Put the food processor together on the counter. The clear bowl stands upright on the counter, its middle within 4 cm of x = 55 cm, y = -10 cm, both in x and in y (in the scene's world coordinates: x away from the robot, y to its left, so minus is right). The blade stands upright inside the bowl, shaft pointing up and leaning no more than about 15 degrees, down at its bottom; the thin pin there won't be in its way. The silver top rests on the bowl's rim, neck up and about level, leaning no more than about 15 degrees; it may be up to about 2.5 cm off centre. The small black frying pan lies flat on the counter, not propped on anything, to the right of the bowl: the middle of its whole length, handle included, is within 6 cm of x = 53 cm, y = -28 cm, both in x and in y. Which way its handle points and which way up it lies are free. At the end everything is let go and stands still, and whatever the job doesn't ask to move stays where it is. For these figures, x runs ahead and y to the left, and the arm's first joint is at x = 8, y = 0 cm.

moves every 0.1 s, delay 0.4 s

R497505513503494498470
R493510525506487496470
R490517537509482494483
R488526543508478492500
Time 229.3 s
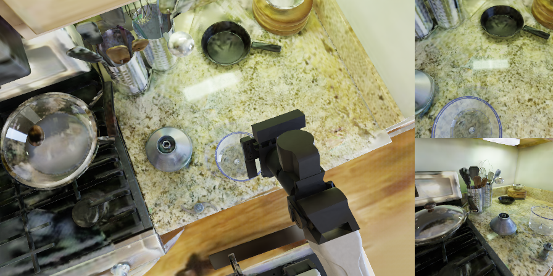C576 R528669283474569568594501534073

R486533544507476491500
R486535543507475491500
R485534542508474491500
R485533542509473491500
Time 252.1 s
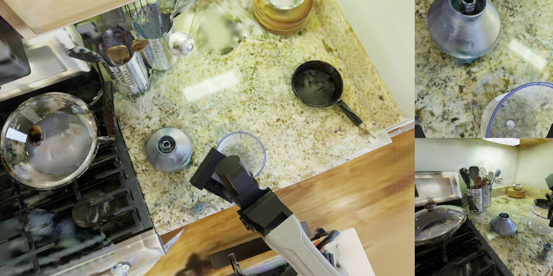C576 R509701270464582544556482581040

R498500503
hold
hold
hold
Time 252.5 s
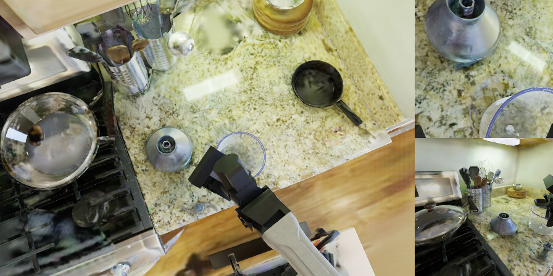C576 R508702271463582544556481581040

hold
R501500499499500500460
R501500499499500500460
R501500499499500500474
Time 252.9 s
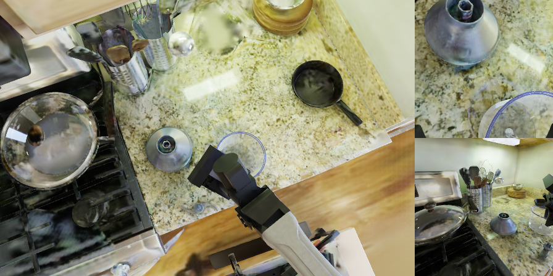C576 R508702272462581545556481581040

R501500499499500500495
R501500499499500500495
R500500499499500500495
R501483500
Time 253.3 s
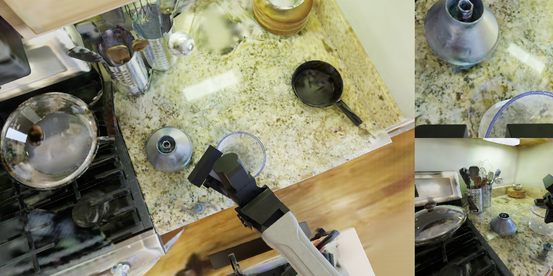C576 R508702272462581545556481581005

R502466501
R509459512
R515458525
R520467531
R523479532500497499495
R522486531500494499495
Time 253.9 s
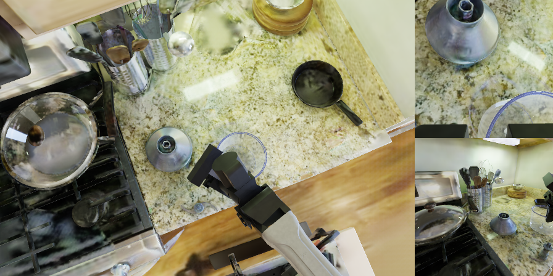C576 R508696272463582544556482581005

R521487533501493500495
R521487536502493501495
R519486539504492501495
R518486540505492501495
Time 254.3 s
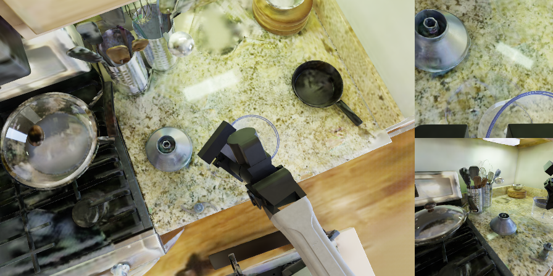C576 R516691283466583545561483577005

R518492540505492501495
R517496537504493502495
R515499534504493502495
R508494524505493502495
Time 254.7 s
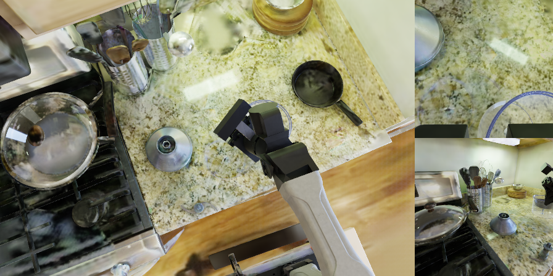C576 R525691295467584543561484578005

R502496518506493502495
R499497515507494502495
R499499516507495502495
R500503516507496502495
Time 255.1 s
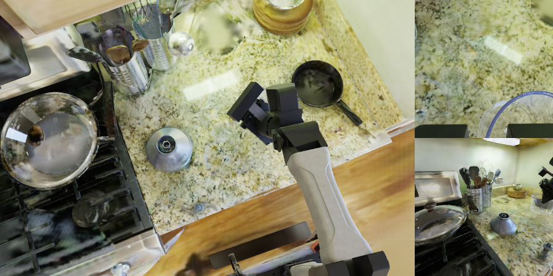C576 R531696304466585541560486579005

R500506513506496501495
R499506511506496501495
R498501511506496501495
R498500512507496502495
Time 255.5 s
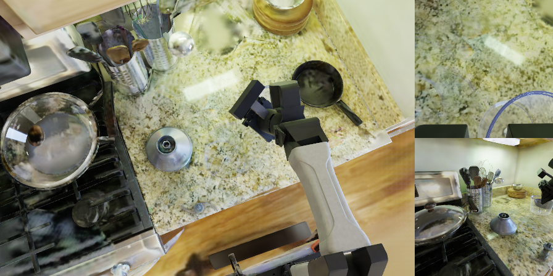C576 R531697305465584541559486580005

R498501512507496502495
R498504510506496502495
R499504508505497501495
R499502506504497501495
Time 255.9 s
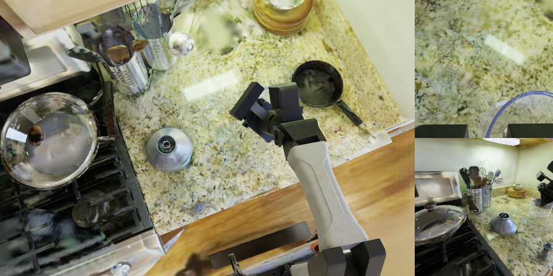C576 R532700305465584541558486580005

R499500505503497501495
R499499505503497501495
R499499505503497501495
R499499505503497501495
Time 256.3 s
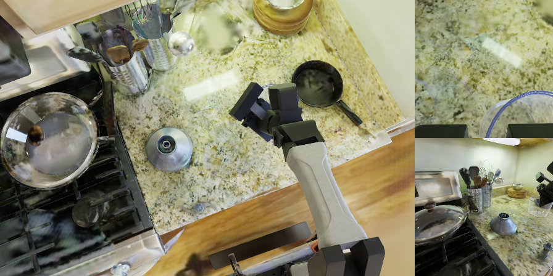C576 R531701307464583543558484580005

R499499504502497501495
R499499503502498501495
R499499502
hold
hold
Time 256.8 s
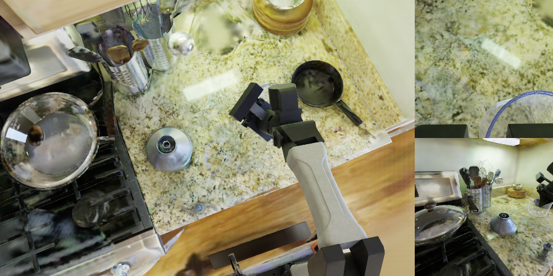C576 R531701307464582543557483580005

hold
hold
R500499500500500501525
R500499500500500501525
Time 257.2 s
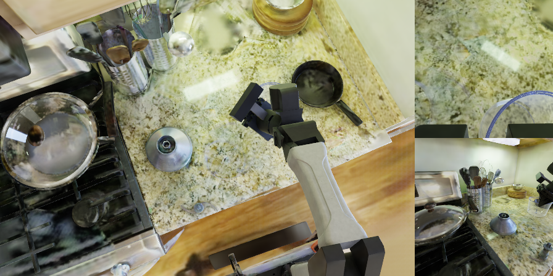C576 R531701308463582544556482581005

R500499500500500500522
hold
R501500498
R501500498
hold
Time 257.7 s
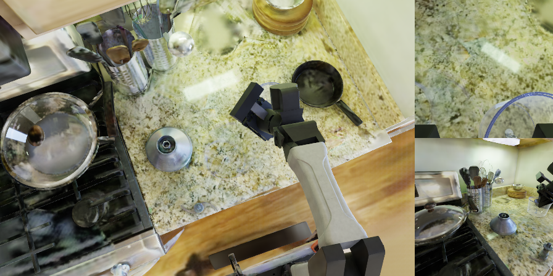C576 R531701308462581544556482581031

hold
R502483497
R503466495
R500451482498501500500
R496443470498501501500
R492456454496501502500
